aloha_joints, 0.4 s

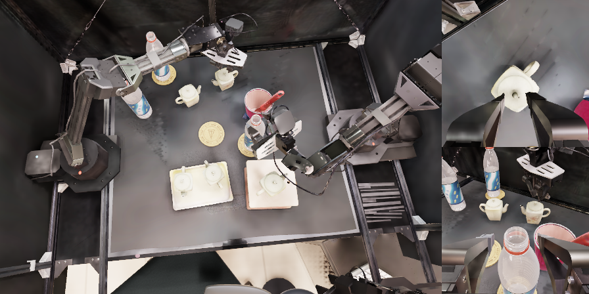R joints 30 2 33 -73 78 123, 24 -92 215, 81 46 -36, 50 -87 -1, 52. L joints 27 38 -31 7 72 -37, 279 -28 110, 15 -10 -98, -50 -86 1, 24. Camera -273 28 933, 30 -2 -95, -10 -100 -1
[0.476, 0.672, -0.535, 0.114, 1.250, -0.654, 0.45, 0.521, 0.030, 0.574, -1.271, 1.365, 2.145, 0.99]

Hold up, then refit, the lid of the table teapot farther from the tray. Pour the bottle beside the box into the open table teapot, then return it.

[0.476, 0.689, -0.497, 0.116, 1.205, -0.661, 0.45, 0.517, 0.028, 0.582, -1.273, 1.362, 2.146, 1.00]
